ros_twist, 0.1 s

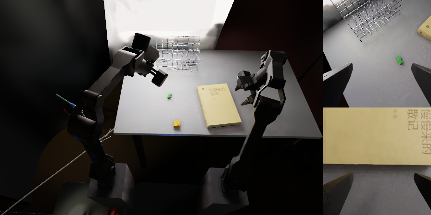R 407 -343 67, -5 37 -93, 99 17 1, 86. L 417 86 215, 57 -28 -77, -58 -80 -14, 86. Camera -195 11 852, 55 3 -83, 5 -100 0

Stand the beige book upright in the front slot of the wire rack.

right_twist: {linear: {x: 0.000, y: 0.000, z: 0.000}, angular: {x: 0.00, y: 0.00, z: 0.00}}
right_gripper: {position: 0.086}
left_twist: {linear: {x: -0.032, y: -0.383, z: -0.229}, angular: {x: 0.34, y: 0.19, z: -1.20}}
left_gripper: {position: 0.086}
